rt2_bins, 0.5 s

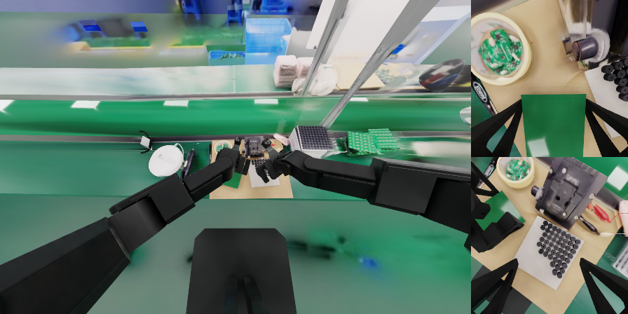R 492 -107 74, 36 27 -89, 59 -80 0, 100. L 523 39 22, 28 -5 -96, -29 -96 -3, 97. Base. Camera 216 27 632, 50 0 -87, 0 -100 0

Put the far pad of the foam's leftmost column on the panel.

0 128 128 128 128 128 128 0 128 128 128 128 128 128 0 128 128 128
